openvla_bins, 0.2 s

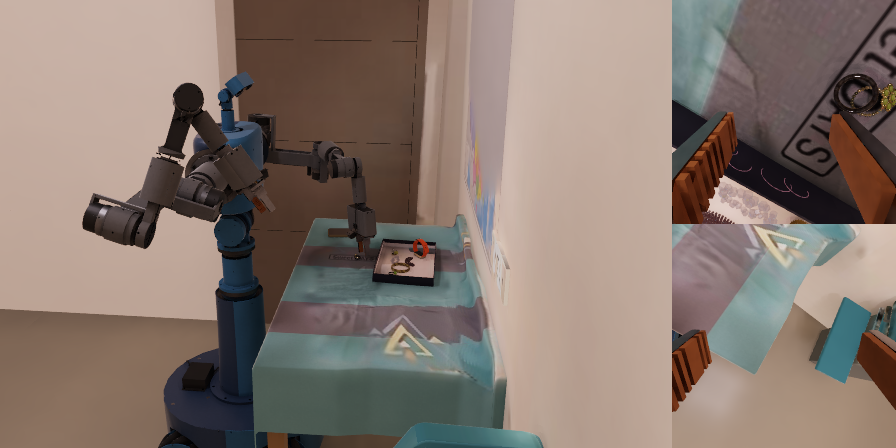R -166 -41 1383, 56 79 23, 39 -2 -92, 68. L 95 90 2013, 9 96 25, -39 -20 90, 42. Camera 818, 0 -94 -34

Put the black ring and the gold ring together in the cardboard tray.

128 128 128 128 128 128 255 118 131 144 139 154 144 153
